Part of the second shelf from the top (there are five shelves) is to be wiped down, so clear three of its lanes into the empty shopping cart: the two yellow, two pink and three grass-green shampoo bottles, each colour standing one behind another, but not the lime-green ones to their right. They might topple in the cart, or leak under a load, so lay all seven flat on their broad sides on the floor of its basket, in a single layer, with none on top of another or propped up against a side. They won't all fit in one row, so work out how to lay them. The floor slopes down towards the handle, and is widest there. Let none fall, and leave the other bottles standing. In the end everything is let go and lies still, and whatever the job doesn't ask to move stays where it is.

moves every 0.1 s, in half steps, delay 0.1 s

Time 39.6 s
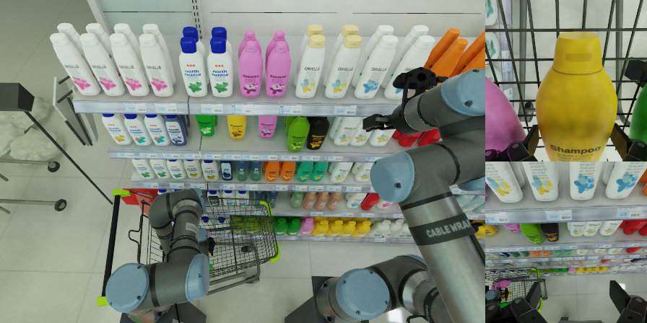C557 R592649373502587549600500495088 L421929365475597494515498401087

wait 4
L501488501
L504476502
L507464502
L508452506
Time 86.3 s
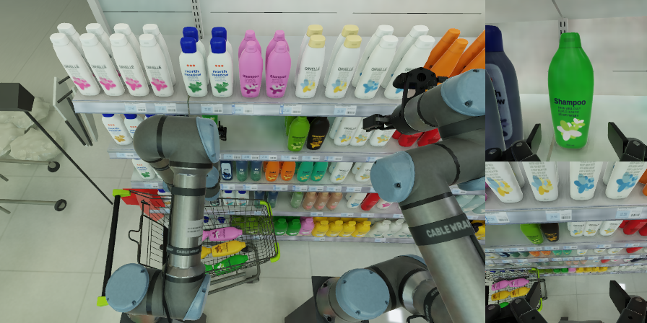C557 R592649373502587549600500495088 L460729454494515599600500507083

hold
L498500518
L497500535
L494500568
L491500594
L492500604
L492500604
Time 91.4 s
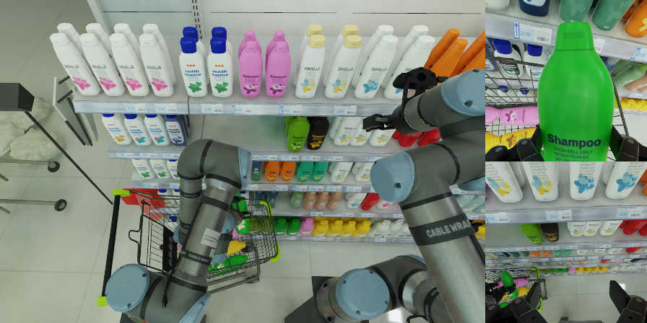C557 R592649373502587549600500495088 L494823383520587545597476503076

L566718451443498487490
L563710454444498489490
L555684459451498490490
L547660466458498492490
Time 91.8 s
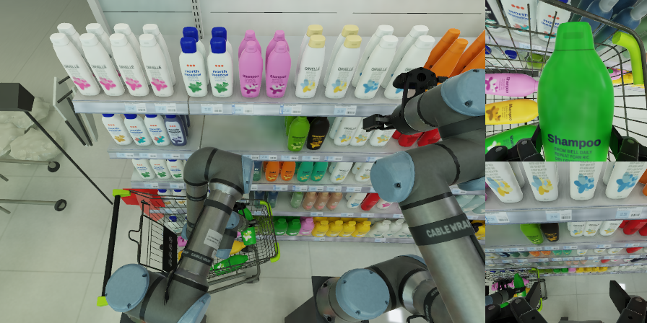C557 R592649373502587549600500495088 L502849378525594523595472510076

L535624474468498494490
L528594480476498497490
L518562487485498498490
L512536492492500500490
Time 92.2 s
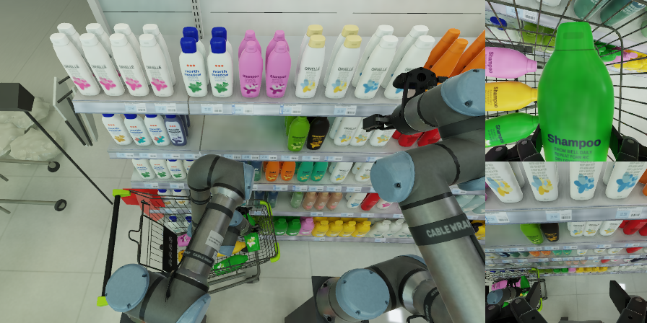C557 R592649373502587549600500495088 L507865374527596509595472515076

L506520495
L504508496
L503504497
hold
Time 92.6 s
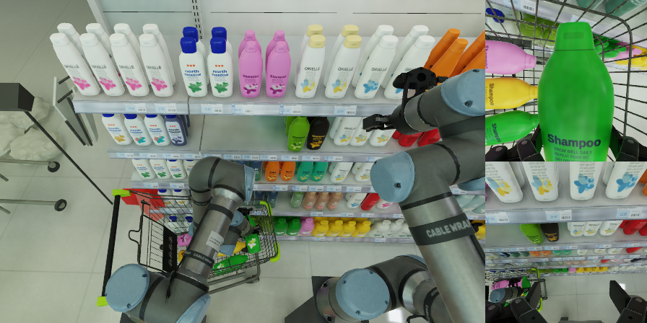C557 R592649373502587549600500495088 L508869374527596506595472516076

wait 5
L503516497496500498490
L507532496493500498490
L516574488485500498490
L522610483478500496490
L525638480476502497490
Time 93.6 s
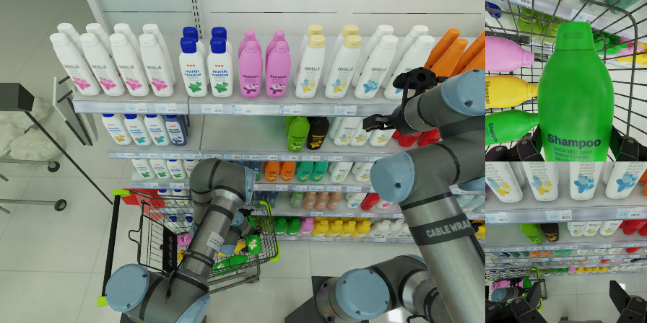C557 R592649373502587549600500495088 L509871373528596504595472516076

L527652476473502497490
L521650481479502497490
L515642484485502498490
L509626489492500500490
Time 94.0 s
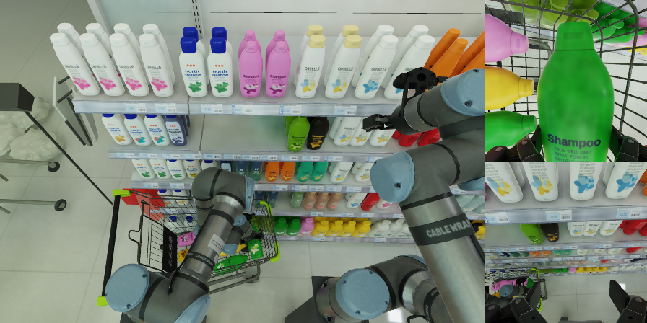C557 R592649373502587549600500495088 L512888371529595494594472519076

L505610493
L502594496
L501582499
L500566500
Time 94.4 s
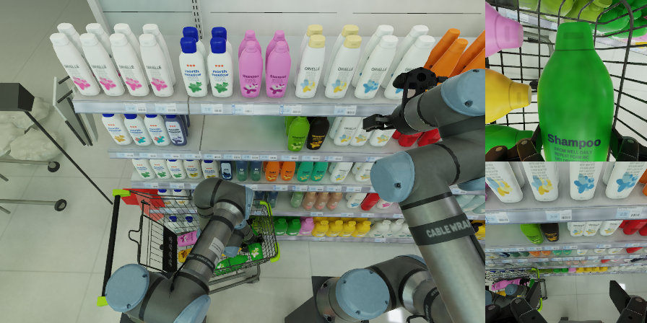C557 R592649373502587549600500495088 L513904370529595491594473520076

L500554500
L500538500500500500514
L500524500500500500512
L499514501500500500512
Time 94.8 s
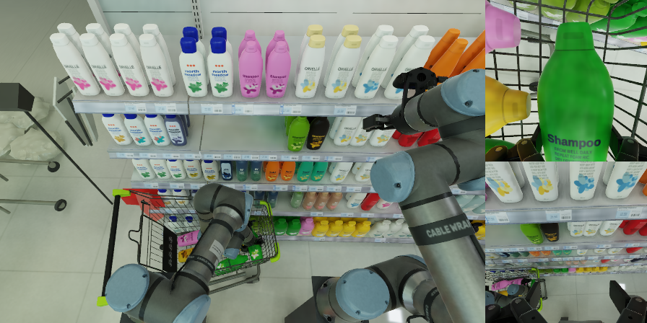C557 R592649373502587549600500495088 L513910370529595491594473520076

L499508501500500500512
L499504501500500500512
hold
hold
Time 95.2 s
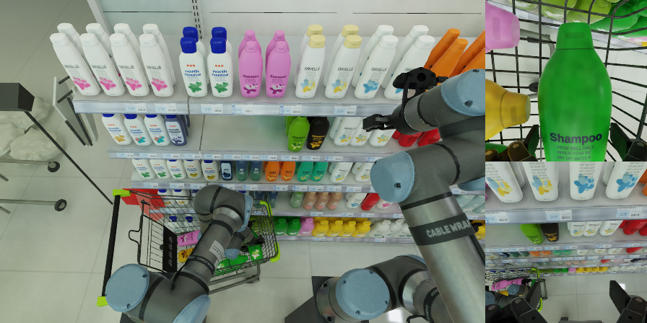C557 R592649373502587549600500495088 L513912370530595491594473520087

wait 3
L499488499
L497476497
L496462498
L497450503
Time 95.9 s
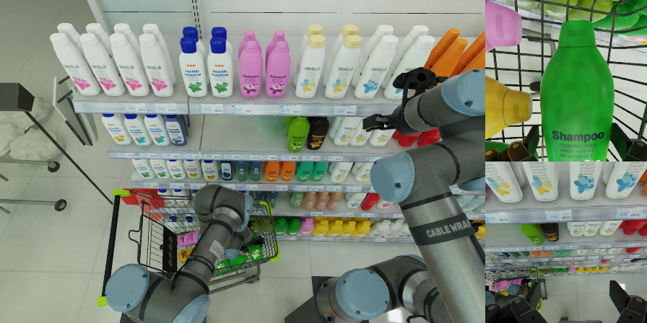C557 R592649373502587549600500495088 L512911369529595490594473520087

L496438501
L496428501
L493412501
L489398502
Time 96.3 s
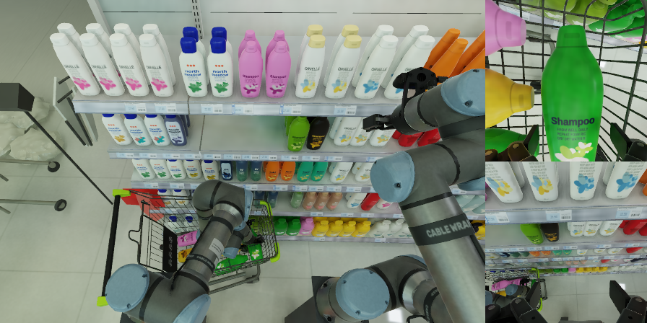C557 R592649373502587549600500495088 L512905369529595490594473520087

L480380502
L474364502
L463344501
L453328502499502501500
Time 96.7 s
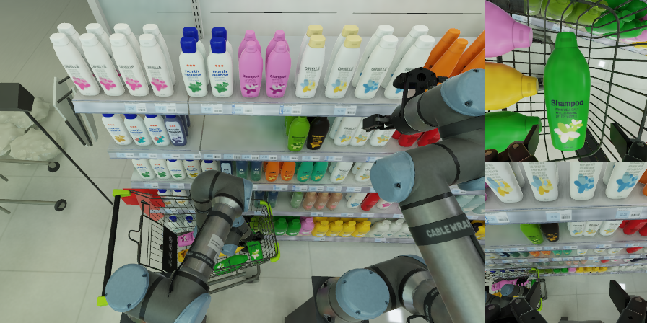C557 R592649373502587549600500495088 L510892369529595490594473520087

L441308500
L431292501
L419282500
L414276500
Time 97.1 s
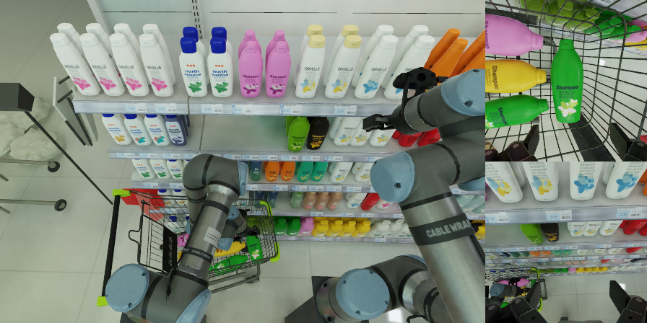C557 R592649373502587549600500495088 L504873369529595489594473519087

L414280500
L412288498
L422312497
L431336498501498499500
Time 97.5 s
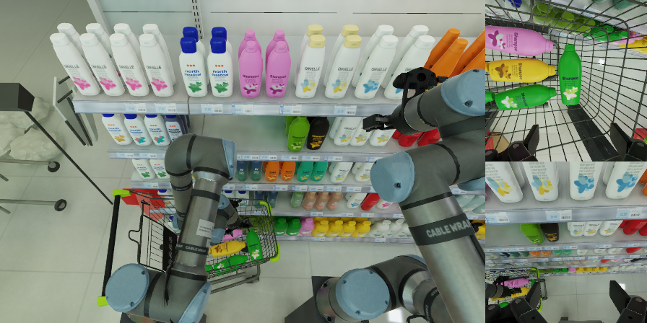C557 R592649373502587549600500495088 L494847369529595489595474519087

L446374497
L459404496
L473438497
L485462498
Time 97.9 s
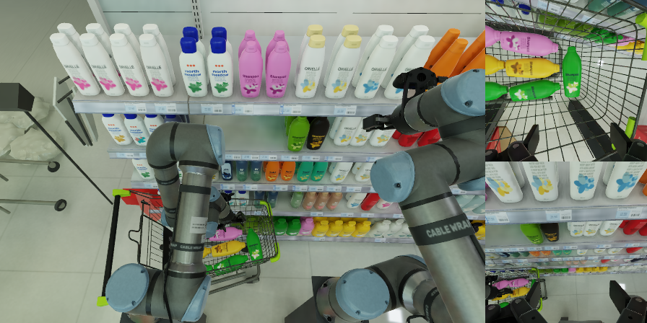C557 R592649373502587549600500495088 L486827369529595490594473520087

L492478500
L497488500
L500494500
hold
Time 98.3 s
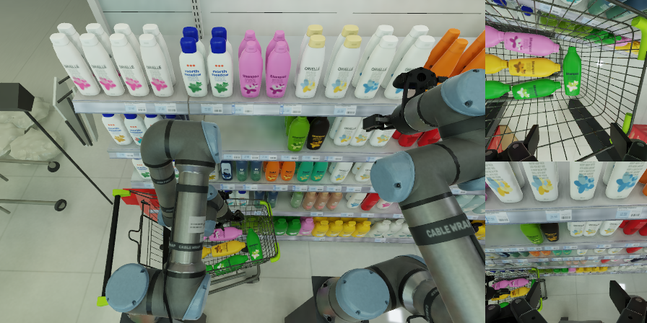C557 R592649373502587549600500495088 L484823369529595490594473520087

hold
hold
hold
hold
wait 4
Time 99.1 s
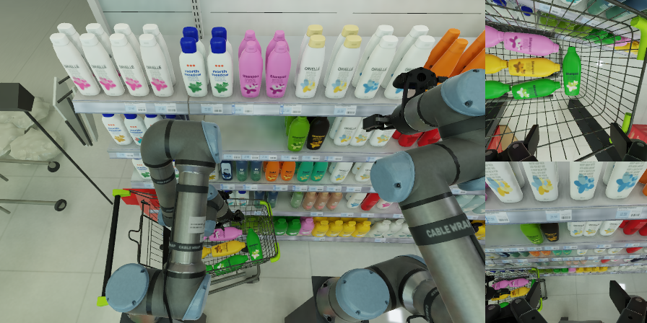C557 R592649373502587549600500495088 L484823369529595490594473520087

hold
hold
hold
hold
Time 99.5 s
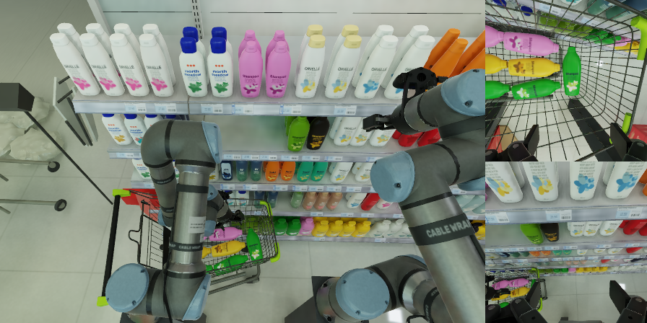C557 R592649373502587549600500495088 L484823369529595490594473520087

hold
hold
hold
hold
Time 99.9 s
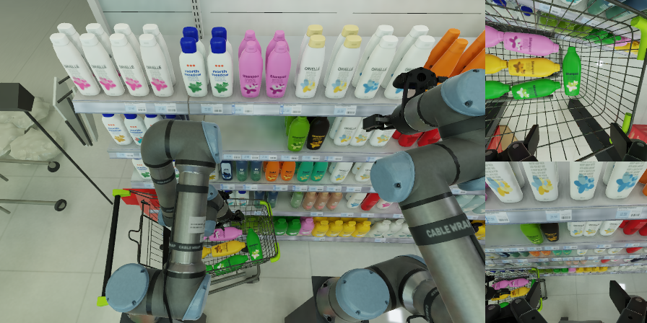C557 R592649373502587549600500495088 L484823369529595490594473520087

hold
hold
hold
hold
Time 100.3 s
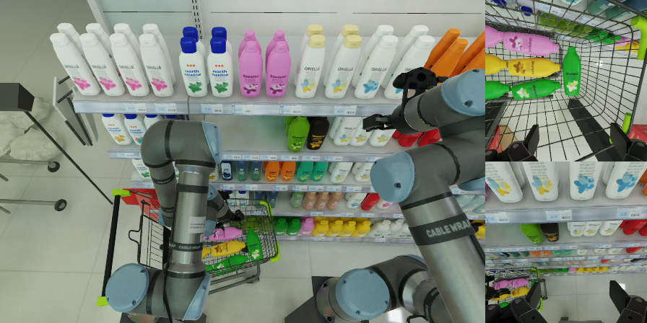C557 R592649373502587549600500495088 L484823369529595490594473520087

done
